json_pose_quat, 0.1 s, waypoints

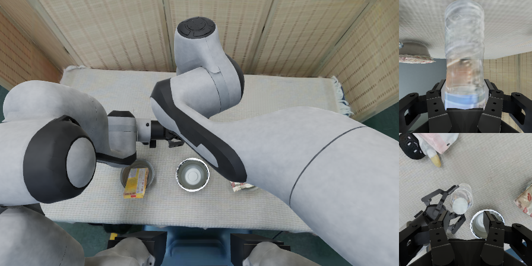R 461 30 279, 1 3 -100, -52 -85 -3, 50. L 465 49 114, 12 -96 -26, 99 13 0, 52. Camera 143 7 875, 38 1 -92, 3 -100 1
{"right": {"position": [0.461, 0.030, 0.279], "rotation": [0.015, -0.962, 0.272, 0.000], "gripper": 0.050}, "left": {"position": [0.465, 0.049, 0.114], "rotation": [0.455, 0.523, 0.598, -0.402], "gripper": 0.052}}

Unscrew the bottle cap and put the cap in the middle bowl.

{"right": {"position": [0.467, 0.040, 0.280], "rotation": [0.006, -0.961, 0.276, 0.002]}, "left": {"position": [0.467, 0.049, 0.112], "rotation": [0.458, 0.522, 0.597, -0.402], "gripper": 0.012}}
